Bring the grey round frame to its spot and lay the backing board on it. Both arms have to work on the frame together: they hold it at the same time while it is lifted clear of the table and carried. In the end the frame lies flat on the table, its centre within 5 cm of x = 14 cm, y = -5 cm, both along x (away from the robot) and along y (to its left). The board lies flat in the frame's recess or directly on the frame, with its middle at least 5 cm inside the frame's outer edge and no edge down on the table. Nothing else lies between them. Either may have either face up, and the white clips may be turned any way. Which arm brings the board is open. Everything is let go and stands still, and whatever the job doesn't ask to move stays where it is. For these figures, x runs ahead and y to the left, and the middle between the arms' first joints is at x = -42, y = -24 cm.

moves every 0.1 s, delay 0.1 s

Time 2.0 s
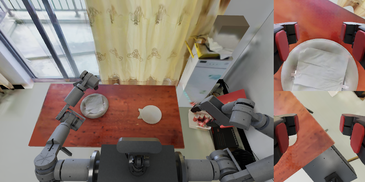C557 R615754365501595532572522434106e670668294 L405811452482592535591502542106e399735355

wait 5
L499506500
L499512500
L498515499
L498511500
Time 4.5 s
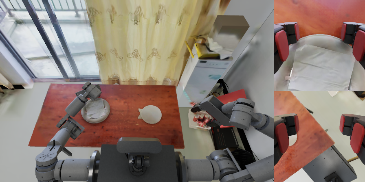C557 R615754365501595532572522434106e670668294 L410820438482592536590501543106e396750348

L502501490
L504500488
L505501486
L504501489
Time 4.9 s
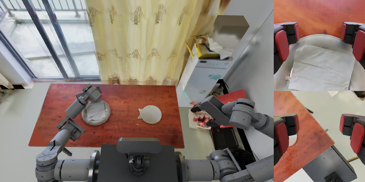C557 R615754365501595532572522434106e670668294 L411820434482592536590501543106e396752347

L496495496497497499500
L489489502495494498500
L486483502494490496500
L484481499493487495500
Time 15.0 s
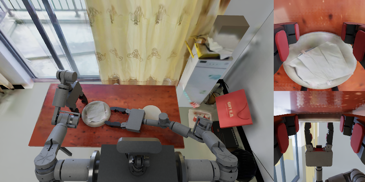C557 R454821396406523525474499403106e611764335 L396821411506600499530499595106e391739351

R498499501 L503500499
R497499501 L504500499
R497499500 L504500499
R498499500 L504501499
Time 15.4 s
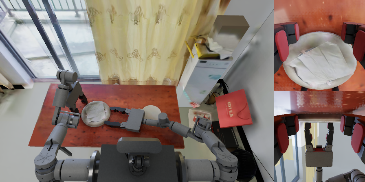C557 R454821396406523525474499403106e610764335 L395821411505600499530499595106e391740351

L504501499
L504500499
L504500499
L504500499
L504500499
L504500499
L504501499
L503501499
R501499500500499500500 L502500499
R502499500500498500500 L502499500500500500500
R500497500 L503498500
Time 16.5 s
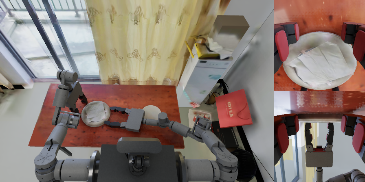C557 R454821396406523524475499403106e610764335 L395821411504600499530499595106e391740351

R499496499 L504497499
R499494500 L504495499
R499492500 L503494499
R499490500 L503493500
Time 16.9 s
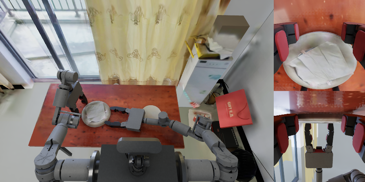C557 R454821396406524523476499403106e611762337 L396820411504600499529500596106e391740351

R499487500 L503491500
R500487501 L503490500
R500487501 L503490499
R499488500 L503490499
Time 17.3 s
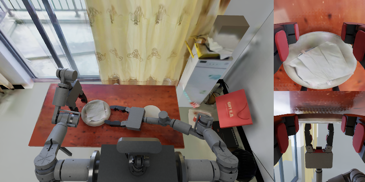C557 R455817397406524524476500403106e613759339 L396816411504600500529499596106e392737352

R499488500 L502490499
R499490500 L502491500
R499491500 L503492499
R500494500 L503496499
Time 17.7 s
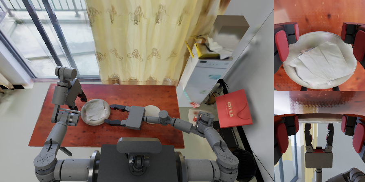C557 R454813397406524523476500403106e614756341 L396812411504600499529499596106e392735353

R500497500 L503499499
L503500500
L503500500
L502500499
L502500500
R499498500 L503500500
L503501499
R504499502 L508500500
R508499504 L514500502
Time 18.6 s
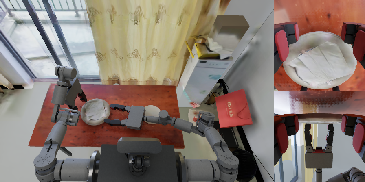C557 R455812397406524523476500403106e615755341 L396811411504600499529499596106e392734353

R510498504499499500500 L517501502
R510498504 L517501502500499499500
R509498505 L514501501
R509498504500499501500 L514501501
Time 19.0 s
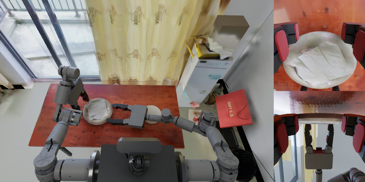C557 R460813398406525522477500403106e618755341 L401811412504600500528499596106e395734354

R511498504 L516501502
R513499505 L518501503
R513499504 L518500503499500499500
R507498502 L513500502
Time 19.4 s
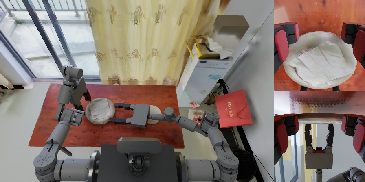C557 R465813400405525521478500402106e621755341 L406812413504600500527499596106e398734355

R508498503500499500500 L513500502
R511498504 L515501502500499499500
R513498505 L518501502
R512498504499499500500 L518501502
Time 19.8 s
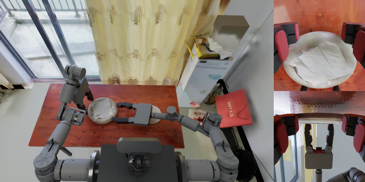C557 R469813402405525521479500402106e623754341 L410812414504600499527500596106e401732355

R508498503 L512500502
R508498504 L513500502
R510498503 L516501502500499499500
R513499505500499501500 L517501502
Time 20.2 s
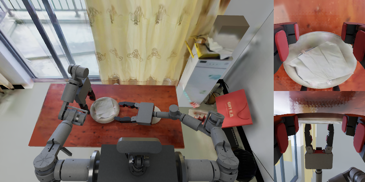C557 R474813403405525520480500402106e626754341 L415812415504600499526500597106e403731356

R513499505 L517500503
R508498503 L513500502
R508498503 L513501502
R511499504 L516501502500500500500
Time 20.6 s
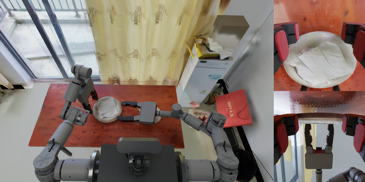C557 R479813405405525519480500402106e628754340 L419812416504600499525500597106e406730356

R512499504 L517501503e502496501
R511499504500499500500 L516501502500499499500e500496501
R508498503 L513501501
R506500502 L511503501
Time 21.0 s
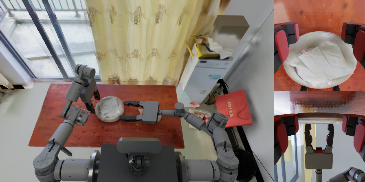C557 R484814406405525518481500402106e630754339 L424813417504600499524500597106e408728357

R506502502 L512504502
R507503503 L512504502
R506502502499499501500 L511504501
R505501502 L510504501
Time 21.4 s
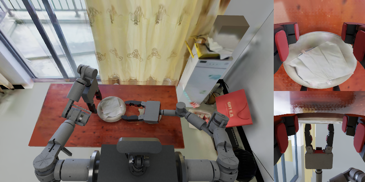C557 R487815407405525518482500402106e630754339 L428815418504600499524500597106e410728357

R504501502 L509503501
R503500501 L508503501
R501501500 L506503501e495500501
R500502500 L506504501e494500501
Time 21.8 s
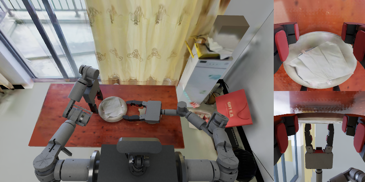C557 R489817408405525517482500402106e629754339 L430816418504600499523500597106e411728357

R500502500 L506504500
R500502500 L505504500
R500501500 L505503500
R500501500 L505503500
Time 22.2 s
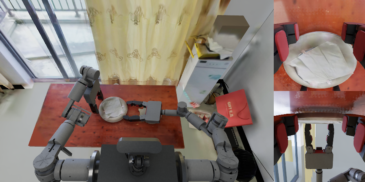C557 R490818408405525517482499402106e628755339 L430817418504600499523500597106e409728357

R500500500 L505503500
R500500500 L505502500500500499500
R499500500 L504502500
R499500500 L504502500
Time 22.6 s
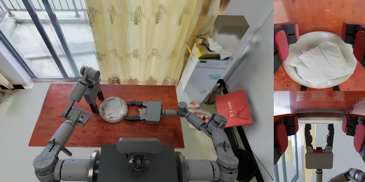C557 R490819408405525517482499402106e628756339 L431819418504600499523500597106e410728357

R500500500 L505502500
R499500500 L505502500
R499500500 L504502500
R500500500 L504502500e495499501
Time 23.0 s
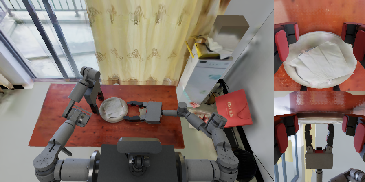C557 R490820408405525517482499402106e627756339 L431819418504600499523500597106e410729357

R500500500 L505502501e495499501
R499500500 L505502500
R500500500 L505502500
R500500500 L504501500
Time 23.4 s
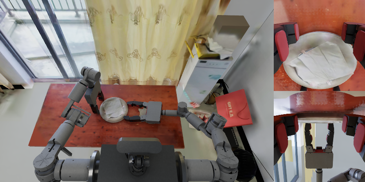C557 R491821409405525517482499402106e627756339 L431820419504600499523500597106e409728357

L504501500
L504500500
L504500500
L504500500
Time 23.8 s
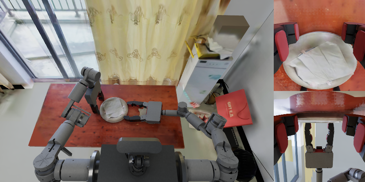C557 R491821409405525517482499402106e626756339 L431821419504600499523500597106e409728357

L504500500
R499499500 L504500499
L504500499
R499498500 L504500500
R499498500 L504500500
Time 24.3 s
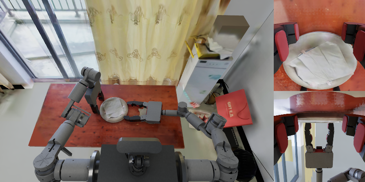C557 R491821409405525517482499402106e626756339 L431821419504600500523499597106e409729357

L503500500
L504500500
R501502500 L502500500
R504505499 L499500500
R508501498 L495498501
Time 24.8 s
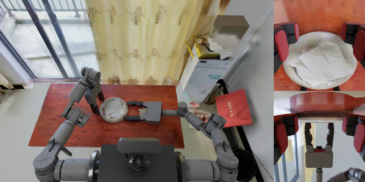C557 R491821409404524517482499402106e626757338 L431821419505600499523499597106e408728357

R511498497 L490497502
R511498499 L491497502
R514491500496505504500 L487486502
R518483501491510508500 L482474502
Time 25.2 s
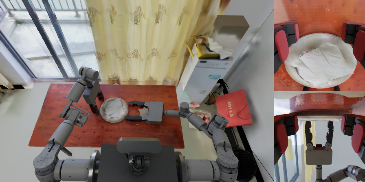C557 R494818408404522518481498402106e631757336 L430820418507600498524500597106e406727357

R521481501489512510500 L476469498500499498500
R520481502489512510500 L473472494500499497500
R520481501489512510500 L470473491499500497500
R521481502489511511500 L471473491499501496500
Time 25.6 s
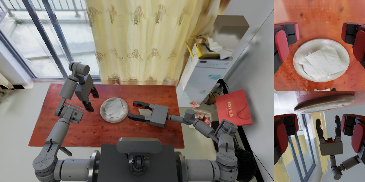C557 R502811407406512530468480407106e643761327 L420807418510600499523499597106e400722357

R516487501492508508500 L478481493
R510493501495505505500 L487488496
R507494501496504504500 L490491497500500499500
R506494501496504504500 L489490496499500498500
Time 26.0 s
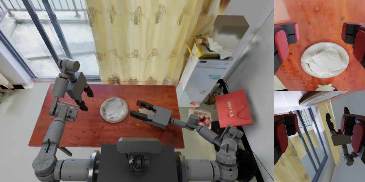C557 R507805407408506539461467414106e650763320 L412800415513599498524499597106e393719357

R506494500496504504500 L489491496
R506495500497503503500 L491491498
R508494501494505505500 L495496498
R511492501491508506500 L499499499
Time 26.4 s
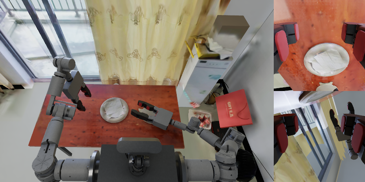C557 R510803408410503544458460418106e652765315 L408797414514599497524499597106e391716356

R510494500492507506500
R511495501491508506500
R512494501489510507500
R508498500492507505500
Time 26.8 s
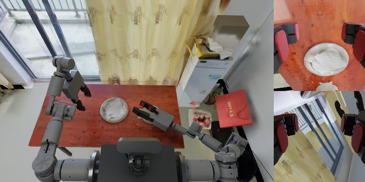C557 R514800408416501554454446430106e654768307 L408796414514599498524499597106e391716356

R508498501492507505500
R511495500489510507500
R513497500487511509500
R513500500487511509500
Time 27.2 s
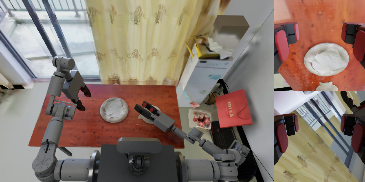C557 R518797408424501564452433444106e654772297 L408796414514599498524499597106e391716356

R513502500487511509500
R514502500487511509500
R514502500487511509500
R513503500488511509500
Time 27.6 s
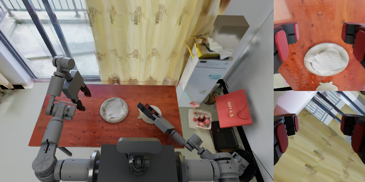C557 R523797408434505575454418466106e648779281 L408796414514599498524499597106e391716356

R514505499488511509500
R514505500488511509500
R509504500493507506500
R507503500494506505500
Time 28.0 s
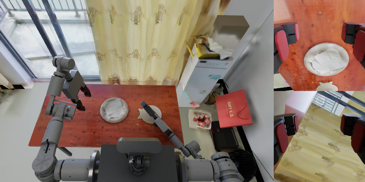C557 R528798408445510583462409486106e636785265 L408796414514599498524499597106e391716356

R510503500493508507500
R510505500493507506500
R508504500494507506500
R508503501494507506500e467500477
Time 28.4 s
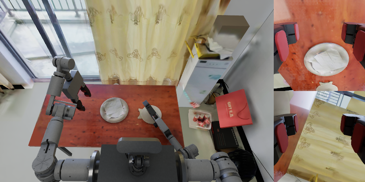C557 R532800408453514587469405498106e626786256 L408796414514599498524499597106e391716356

R508503500494506505500
R507502500495506505500
R506503500496505505500
R505503500497505504500
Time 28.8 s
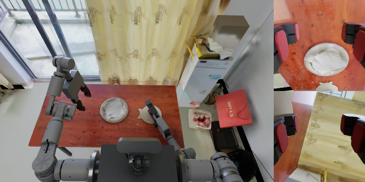C557 R535801408460517590477403508106e614785249 L408796414514599498524499597106e391716356

R505502500497505504500
R505502500497504504500
R505502500497503503500
R504501500497503502500e479494491
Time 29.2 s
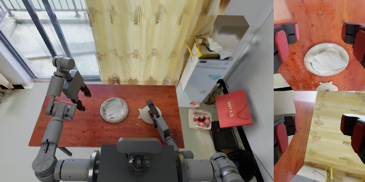C557 R536802408464519591482402513106e606784244 L408796414514599498524499597106e391716356

R503500500498503502500
R502501500498503503500
R503501501499502503500
R503501500499502502500
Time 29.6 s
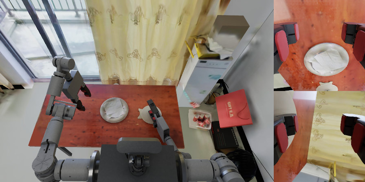C557 R538801408467520592486402516106e599781241 L408796414514599498524499597106e391716356

R502501500499502502500
R502500500499502502500
R503500500499502501500
R502501500498502501500
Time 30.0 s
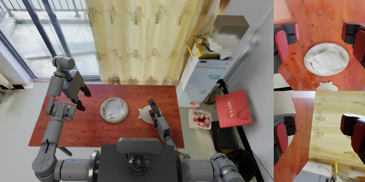C557 R539801408470520593489402518106e596780240 L408796414514599498524499597106e391716356

R502502500498502502500
R502501500499502502500
R503501500499502502500
R503501500499502502500
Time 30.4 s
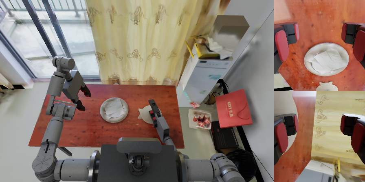C557 R540802408472522593492402520106e592779239 L408796414514599498524499597106e391716356

R502501500499502502500
R501501500499502501500
hold
hold
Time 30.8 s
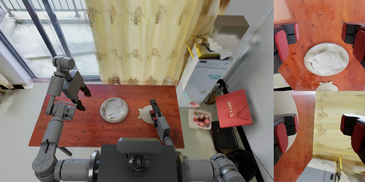C557 R541802408474522594495403522106e589777238 L408796414514599498524499597106e391716356

hold
hold
R500506501
R500512501499499501500
R499513501
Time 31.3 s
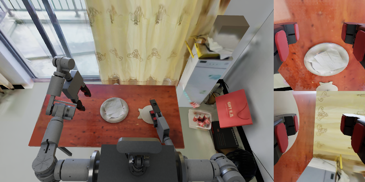C557 R541804408474523594495403522106e590778238 L408796414514599498524499597106e391716356

R499511501
R500513500
R500512500
R501506494
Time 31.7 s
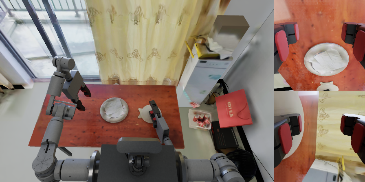C557 R541808409473522594495402521106e594779239 L408796414514599498524499597106e391716356

R502502488500501500500
R503502485
R504502485
R503501486500501500500
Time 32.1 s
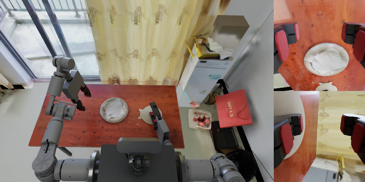C557 R542808405474522594495402521106e596778236 L408796414514599498524499597106e391716356

R502502490
R502502491
R502502488499501500500
R503502485
